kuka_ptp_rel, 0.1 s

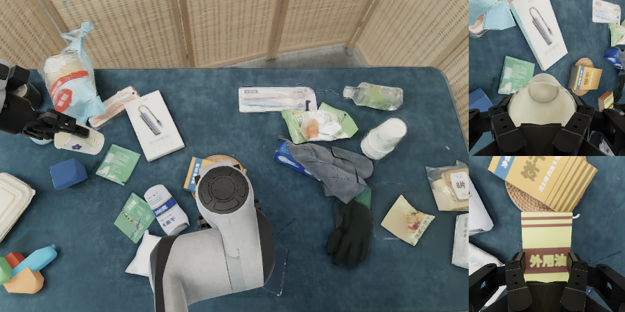R joints -35 -22 75 -159 36 148 -50, 325 -59 107, 4 -4 -100, 20 -98 5, 49. L joints 4 11 12 -122 -39 114 1, 522 277 191, -3 -57 -82, -13 -81 57, 68. Camera 204 -43 858, 34 -5 -94, -8 -100 2

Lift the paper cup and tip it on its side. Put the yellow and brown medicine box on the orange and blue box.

R: PTP_REL {A1 -3.28, A2 1.66, A3 2.35, A4 0.89, A5 -3.38, A6 0.79, A7 -1.69}
R: GRIP(9.1)
L: PTP_REL {A1 0.90, A2 0.44, A3 -0.21, A4 0.15, A5 -2.60, A6 -2.95, A7 1.06}
